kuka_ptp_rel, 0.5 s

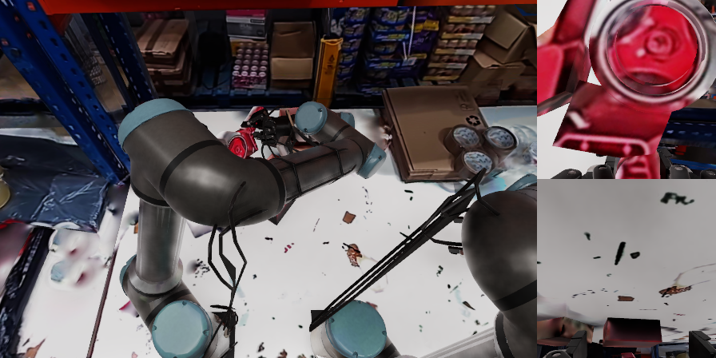R joints -150 -106 -110 -97 134 -143, 233 -483 139, 36 77 -53, -91 42 0, 87. L joints 40 -67 95 -71 -36 308, 567 55 189, 34 86 -39, 17 35 92, 38. Camera -103 -7 950, 54 0 -84, -2 -100 -1

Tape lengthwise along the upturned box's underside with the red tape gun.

R: GRIP(87.6)
L: PTP_REL {A1 13.57, A2 -11.66, A3 13.49, A4 -13.71, A5 -15.76, A6 8.52}
L: GRIP(0.0)
